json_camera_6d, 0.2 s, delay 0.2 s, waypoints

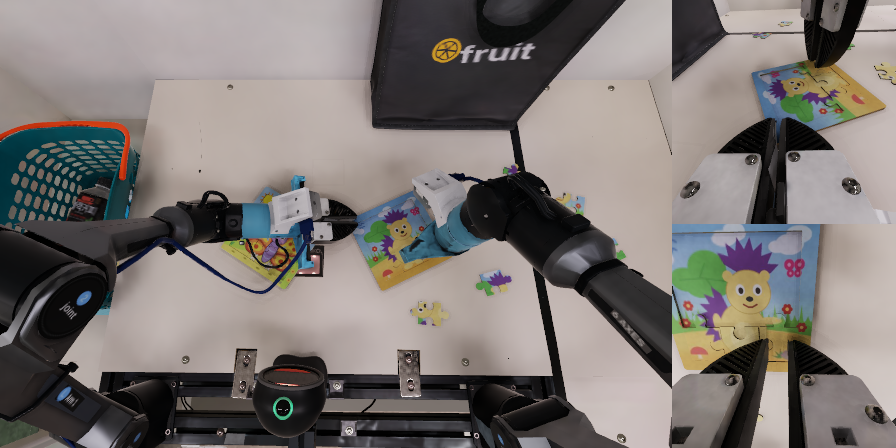R 172 39 570, -5 25 97, 91 -40 14, 17. L 25 -4 589, 92 0 40, 11 96 -26, 4. Camera 585, -1 -28 -96
{"right": {"position": [0.172, 0.039, 0.570], "rotation": [-0.422, -0.883, 0.205, 0.906, -0.399, 0.144], "gripper": 0.017}, "left": {"position": [0.025, -0.004, 0.589], "rotation": [0.387, -0.281, -0.878, 0.113, 0.960, -0.258], "gripper": 0.004}}

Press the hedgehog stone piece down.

{"right": {"position": [0.175, 0.048, 0.580], "rotation": [-0.428, -0.872, 0.238, 0.903, -0.402, 0.150], "gripper": 0.016}, "left": {"position": [0.014, 0.007, 0.614], "rotation": [0.461, -0.314, -0.830, 0.131, 0.949, -0.286], "gripper": 0.003}}
